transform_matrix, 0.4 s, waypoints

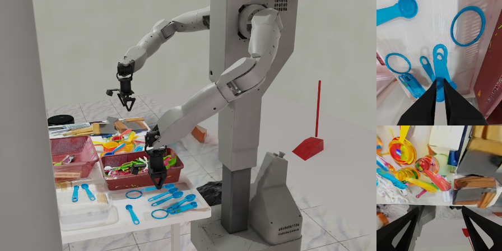R 518 -318 191, 0 0 -100, 0 -100 0, 89. L 572 377 63, -5 -1 -100, -16 -99 2, 14. Base. Head 9 54. Camera 1038 1841 884, -35 -87 -34, -93 38 0
right matrix: 1.000 -0.004 0.000 0.518 -0.004 -1.000 -0.005 -0.318 0.000 0.005 -1.000 0.191; gripper: 0.089
left matrix: 0.985 -0.164 -0.045 0.572 -0.165 -0.986 -0.014 0.377 -0.042 0.021 -0.999 0.063; gripper: 0.014
base: 0.000 0.000 0.000
head: 0.150 0.946

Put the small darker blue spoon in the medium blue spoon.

right matrix: 1.000 -0.005 0.000 0.518 -0.005 -1.000 -0.005 -0.318 0.000 0.005 -1.000 0.190; gripper: 0.090
left matrix: 0.996 0.066 -0.054 0.544 0.065 -0.998 -0.026 0.365 -0.056 0.023 -0.998 0.051; gripper: 0.000
